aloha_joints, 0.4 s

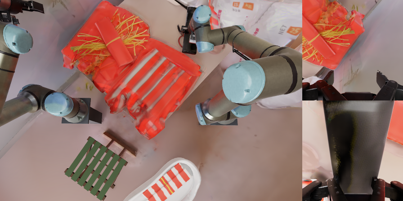R joints 102 -86 127 -148 -97 20, 463 -250 112, 30 -5 -95, 14 99 0, 61. L joints 72 -126 112 -103 -82 -15, 374 507 418, 46 1 -89, 0 100 1, 88. Camera -171 -15 1084, 22 0 -98, 1 -100 0
[1.248, -2.203, 1.961, -1.796, -1.424, -0.270, 1.00, 1.773, -1.503, 2.225, -2.592, -1.687, 0.340, 0.70]

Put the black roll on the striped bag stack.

[1.248, -2.203, 1.961, -1.796, -1.424, -0.270, 1.00, 2.093, -1.529, 2.235, -2.507, -1.818, 0.779, 0.24]
